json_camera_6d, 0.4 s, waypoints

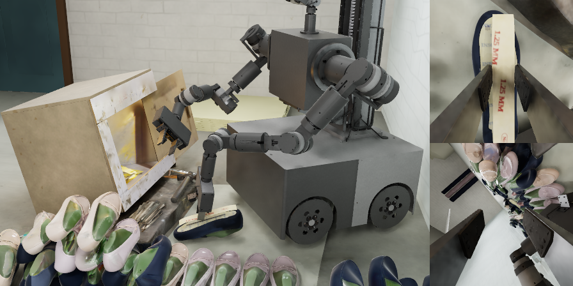R -175 14 1799, -12 60 -79, 64 65 41, 50. L -52 260 1831, -13 83 54, -11 -55 83, 28. Camera 909, 0 -94 -34
{"right": {"position": [-0.175, 0.014, 1.799], "rotation": [-0.761, 0.455, 0.463, 0.638, 0.654, 0.406], "gripper": 0.050}, "left": {"position": [-0.052, 0.260, 1.831], "rotation": [-0.984, -0.049, -0.169, -0.114, -0.552, 0.826], "gripper": 0.028}}

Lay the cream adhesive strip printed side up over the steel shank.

{"right": {"position": [-0.173, 0.017, 1.800], "rotation": [-0.762, 0.453, 0.462, 0.637, 0.653, 0.410], "gripper": 0.050}, "left": {"position": [-0.054, 0.263, 1.831], "rotation": [-0.983, -0.049, -0.176, -0.119, -0.557, 0.822], "gripper": 0.021}}
